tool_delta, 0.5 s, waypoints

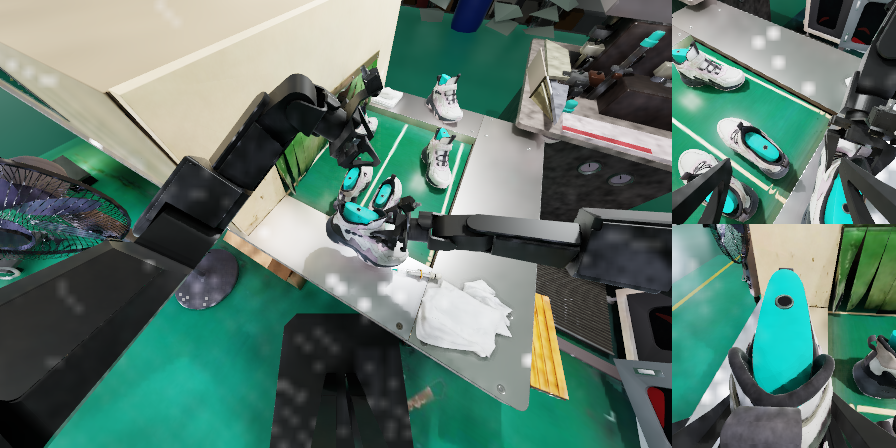R 99 439 245, -90 33 29, 32 5 94, 54. L 76 271 342, 81 59 6, 7 1 -100, 79. Base. Camera 616, 0 87 49, 100 0 0

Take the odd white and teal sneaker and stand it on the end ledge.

R482536416515512493470 L467566533477489517501 B500500499
